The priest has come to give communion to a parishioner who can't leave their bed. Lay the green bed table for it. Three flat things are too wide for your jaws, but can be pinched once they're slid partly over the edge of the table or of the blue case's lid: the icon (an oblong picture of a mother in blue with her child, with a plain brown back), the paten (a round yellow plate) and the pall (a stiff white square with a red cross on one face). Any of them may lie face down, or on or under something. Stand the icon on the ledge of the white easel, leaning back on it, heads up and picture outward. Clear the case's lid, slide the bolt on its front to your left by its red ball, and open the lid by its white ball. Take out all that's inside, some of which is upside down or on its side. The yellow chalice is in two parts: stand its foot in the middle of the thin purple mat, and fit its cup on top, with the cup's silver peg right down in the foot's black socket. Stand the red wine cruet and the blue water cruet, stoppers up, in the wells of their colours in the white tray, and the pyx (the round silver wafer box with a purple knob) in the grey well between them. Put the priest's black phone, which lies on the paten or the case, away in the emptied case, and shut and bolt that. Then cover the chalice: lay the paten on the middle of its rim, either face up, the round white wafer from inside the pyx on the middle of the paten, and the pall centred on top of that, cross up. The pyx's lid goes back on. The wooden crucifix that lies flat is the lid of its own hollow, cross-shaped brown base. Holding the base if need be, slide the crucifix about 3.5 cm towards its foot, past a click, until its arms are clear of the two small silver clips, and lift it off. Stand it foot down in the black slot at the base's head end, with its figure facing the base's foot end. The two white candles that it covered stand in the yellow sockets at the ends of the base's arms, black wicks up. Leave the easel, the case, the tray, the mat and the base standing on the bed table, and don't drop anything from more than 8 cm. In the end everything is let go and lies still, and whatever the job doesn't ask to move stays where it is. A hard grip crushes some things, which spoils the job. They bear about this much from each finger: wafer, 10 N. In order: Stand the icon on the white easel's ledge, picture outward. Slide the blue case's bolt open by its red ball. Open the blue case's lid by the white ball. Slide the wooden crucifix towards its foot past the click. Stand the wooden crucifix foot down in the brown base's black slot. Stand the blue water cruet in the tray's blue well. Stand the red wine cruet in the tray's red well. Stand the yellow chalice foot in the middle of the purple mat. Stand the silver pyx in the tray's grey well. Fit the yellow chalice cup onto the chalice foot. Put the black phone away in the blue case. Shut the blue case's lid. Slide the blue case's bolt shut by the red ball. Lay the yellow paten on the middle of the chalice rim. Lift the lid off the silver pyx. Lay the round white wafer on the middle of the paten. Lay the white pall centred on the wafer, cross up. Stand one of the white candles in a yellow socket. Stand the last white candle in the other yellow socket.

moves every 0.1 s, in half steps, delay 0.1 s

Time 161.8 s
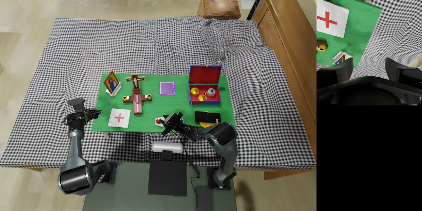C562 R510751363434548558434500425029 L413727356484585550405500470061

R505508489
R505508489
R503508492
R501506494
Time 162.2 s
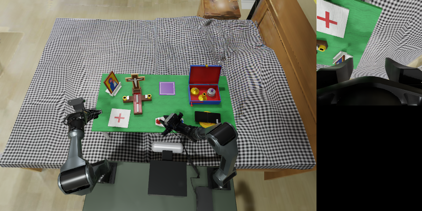C562 R511752362434549557434500425029 L413727356484585550405500470061

R500502496
hold
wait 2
R513484507500504500512
R526468516500510500512
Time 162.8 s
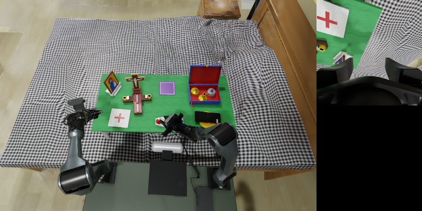C562 R511752362435550557434499425032 L413727356484585550405500470061

R554452535500520500506
R577446549498530500500
R588456554498532500500
R585466552498530500500
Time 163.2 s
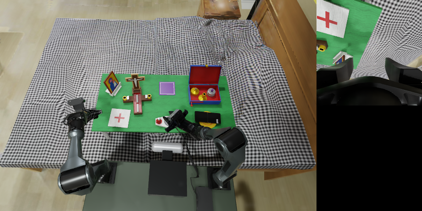C562 R519744367441549564427500432041 L413727356484585550405500470061

R575476549498526500500
R573480549498526500500
R576480553500526500500
R574478553502526500500
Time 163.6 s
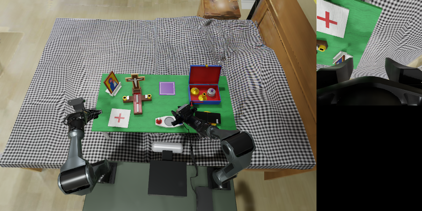C562 R531741373451551571418499443041 L413727356484585550405500470061

R576480555502526502500
R578484557502528502500
R576486557500528502500
R578492557500528502500
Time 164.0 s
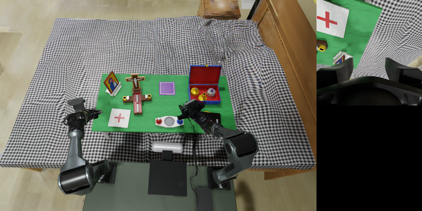C562 R543738381461550577411499455041 L413727356484585550405500470061

R580498556500528500500
R580502554500526500500
R582508554500528500500
R582510556500528500500
